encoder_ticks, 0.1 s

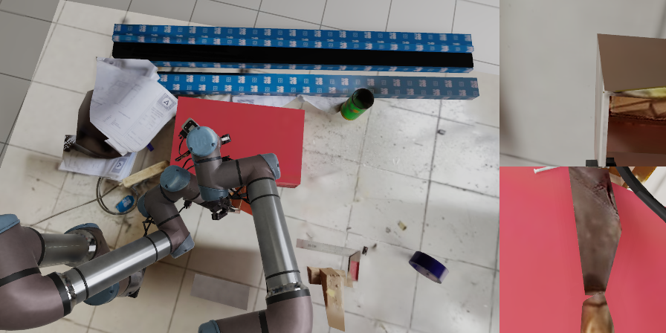R joints 116 -69 89 -123 -91 -7, 552 95 209, 22 9 -97, -54 84 -5, 24. L joints 45 -84 130 -157 -118 33, 353 -21 133, -11 -55 -82, 98 7 -18, 5. Camera 325 -96 1211, 18 4 -98, 26 -97 0
3368,1262,3058,651,1011,1974,24,2560,1091,3532,263,711,2428,5

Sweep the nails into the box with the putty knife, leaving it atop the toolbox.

3367,1242,3085,640,1007,1984,0,2561,1090,3532,260,715,2428,0
